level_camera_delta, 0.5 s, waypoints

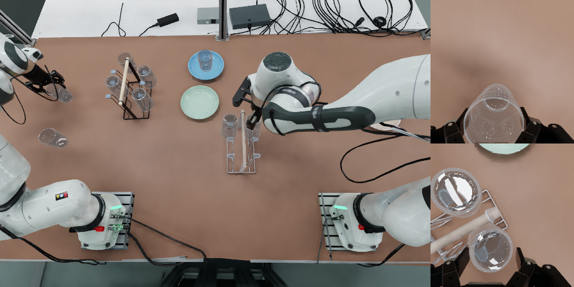R 152 777 369, 0 100 1, 50 -1 87, 75. L -829 864 586, 0 100 -1, 87 0 49, 79. Camera 936, -2 95 32, 100 2 0

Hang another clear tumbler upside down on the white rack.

R494426502486517508501 L547390488505502492460
